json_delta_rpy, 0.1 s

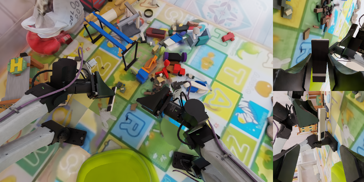R 197 -24 169, 38 89 -26, -6 -26 -96, 79. L 216 121 132, 37 -74 -56, 11 -56 82, 30. Camera 95 -19 697, 26 6 -96, 21 -98 0

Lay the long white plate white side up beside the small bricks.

{"right": {"position": {"x": -0.1, "y": 2.2, "z": -0.4}, "rotation": {"roll": 1.0, "pitch": 0.1, "yaw": 0.1}, "grip": 0.92}, "left": {"position": {"x": 2.9, "y": -3.0, "z": 2.7}, "rotation": {"roll": -3.3, "pitch": 0.1, "yaw": -0.1}, "grip": 0.23}}
